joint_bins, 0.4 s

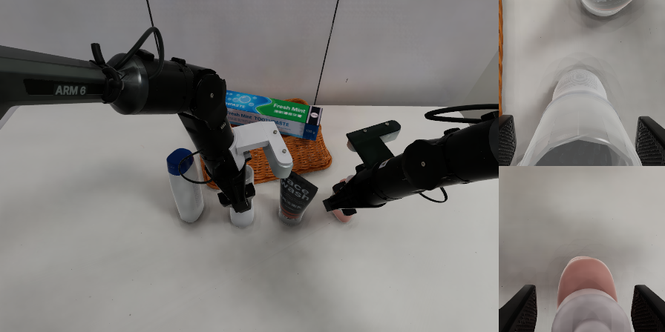R joints 17 100 -37 5 5 -11, 320 -200 64, 41 17 -90, 39 -92 1, 53. L joints -42 119 -82 -10 48 39, 313 5 98, 7 -23 -97, -96 -28 0, 70. Camera -8 -8 531, 65 -1 -76, 0 -100 1

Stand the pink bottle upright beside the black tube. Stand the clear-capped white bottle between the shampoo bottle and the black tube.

127 110 128 127 146 129 136 129 120 125 130 139 126 179
